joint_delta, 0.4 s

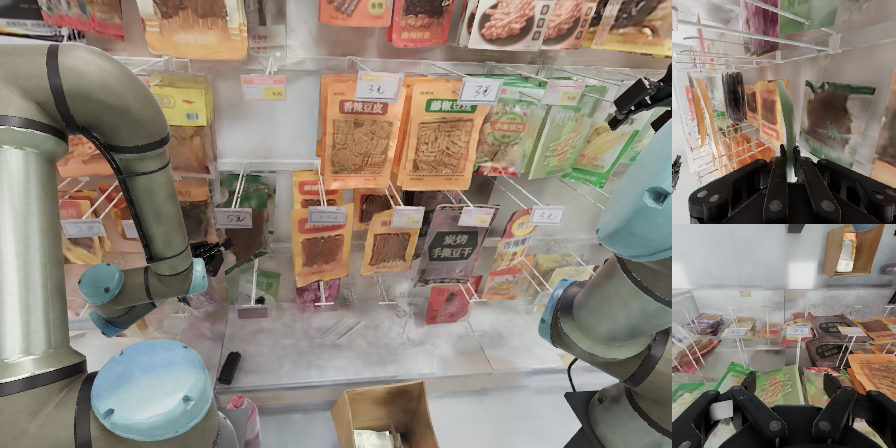R joints 44 -127 111 -95 -72 -42, 368 -432 831, 45 0 -89, -1 100 0, 88. L joints 104 -45 130 -106 150 -197, 502 390 454, 66 -73 17, 74 67 0, 10. Camera -255 203 1042, 82 -10 -57, -8 -99 6

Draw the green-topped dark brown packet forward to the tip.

L521492527455535471490
